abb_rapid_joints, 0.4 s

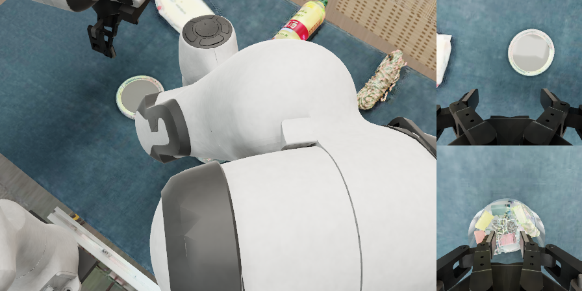R joints 33 23 11 -129 -10 151 7, 383 131 52, 1 -1 -100, 0 -100 1, 34. L joints -26 -1 43 -148 2 147 51, 425 381 131, 0 0 -100, -98 -17 0, 85. Camera 55 -116 902, 34 24 -91, 58 -82 0
T_ROB_R: MoveAbsJ [33.5,22.8,11.0,-129.1,-9.6,151.2,6.7], vmax, fine, tool0;
T_ROB_R: g_MoveTo 33.6;
T_ROB_L: MoveAbsJ [-25.8,-1.2,43.3,-147.8,1.6,146.8,51.1], vmax, fine, tool0;
T_ROB_L: g_MoveTo 84.8;

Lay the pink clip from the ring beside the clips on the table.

T_ROB_R: MoveAbsJ [33.5,23.0,11.1,-128.8,-9.6,151.2,6.2], vmax, fine, tool0;
T_ROB_R: g_MoveTo 33.3;
